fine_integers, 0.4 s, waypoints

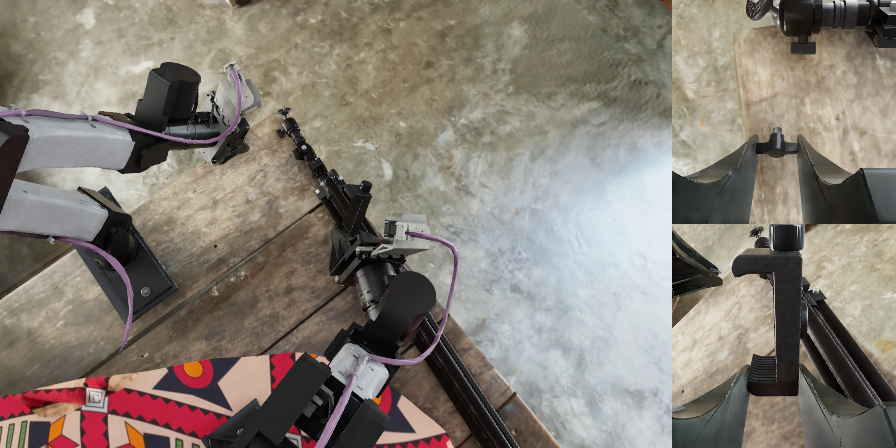R 299 0 106, 39 89 -22, 76 -45 -47, 32. L 274 266 38, 75 -7 -66, -12 -99 -4, 27. Camera 133 -187 893, 20 25 -95, 79 -62 0
29914,-13,10573,-18169,-6157,-10385,3194,27442,26596,3817,28372,-2018,12902,2687

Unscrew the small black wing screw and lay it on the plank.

29912,-14,10573,-18164,-6174,-10400,0,26100,25478,2070,28325,-2068,12008,0
